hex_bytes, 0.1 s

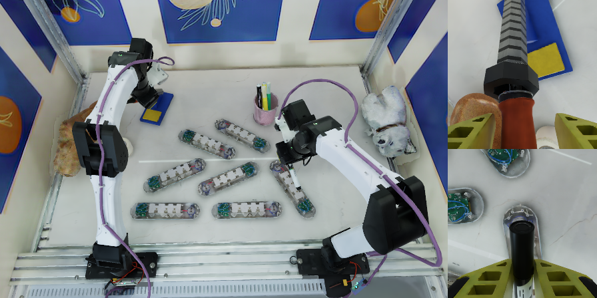R 177 833 457, -12 95 27, 94 2 35, 14. L -288 806 670, -17 93 33, 73 34 -59, 45. Camera 956, -2 86 50, 100 2 0

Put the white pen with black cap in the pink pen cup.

88480A7C17FF8E1803FFF7EE80A8107F88007FD82A
